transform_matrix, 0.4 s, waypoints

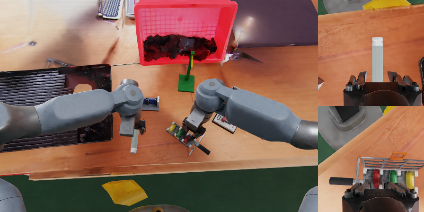R 418 -143 15, -17 13 -98, 63 78 0, 23. L 449 77 18, -3 1 -100, 11 99 0, 50. Camera 155 0 901, 43 -3 -90, -5 -100 1
right matrix: -0.760 0.627 -0.171 0.418 0.612 0.779 0.134 -0.143 0.217 -0.003 -0.976 0.015; gripper: 0.023
left matrix: -0.993 0.110 -0.033 0.449 0.109 0.994 0.005 0.077 0.034 0.002 -0.999 0.018; gripper: 0.050

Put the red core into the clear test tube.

right matrix: -0.759 0.628 -0.172 0.417 0.613 0.778 0.136 -0.143 0.219 -0.002 -0.976 0.014
left matrix: -0.993 0.109 -0.033 0.450 0.109 0.994 0.007 0.078 0.033 0.003 -0.999 0.016
